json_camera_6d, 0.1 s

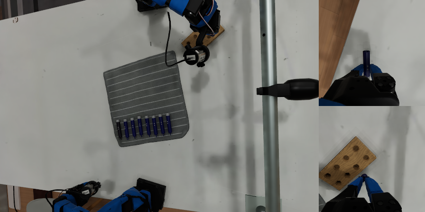R 151 -197 572, 46 3 89, 89 7 -46, 4. L -249 281 768, 31 -6 95, -41 -91 8, 11. Camera 665, -34 6 -94
{"right": {"position": [0.151, -0.197, 0.572], "rotation": [0.070, -0.998, -0.006, 0.886, 0.065, -0.459], "gripper": 0.004}, "left": {"position": [-0.249, 0.281, 0.768], "rotation": [-0.857, 0.415, 0.306, -0.412, -0.908, 0.078], "gripper": 0.011}}

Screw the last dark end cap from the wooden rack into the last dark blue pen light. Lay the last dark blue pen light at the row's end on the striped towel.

{"right": {"position": [0.137, -0.178, 0.569], "rotation": [0.090, -0.995, 0.041, 0.861, 0.057, -0.505], "gripper": 0.000}, "left": {"position": [-0.254, 0.255, 0.766], "rotation": [-0.914, 0.279, 0.295, -0.285, -0.958, 0.023], "gripper": 0.000}}
